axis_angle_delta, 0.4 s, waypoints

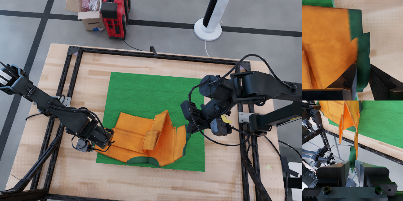R -96 -127 321, -47 49 -73, -2 -84 -55, 12. L -104 239 112, 3 3 -100, 19 98 3, 12. Camera -251 -3 971, 35 2 -94, 9 -100 1

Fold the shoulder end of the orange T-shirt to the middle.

right position: 0.4 -8.0 -8.3; rotation: 0.52 -0.47 0.72 3.4; gripper: 0.0
left position: 0.1 -0.2 0.1; rotation: 0.36 0.25 -0.90 0.5; gripper: 0.0
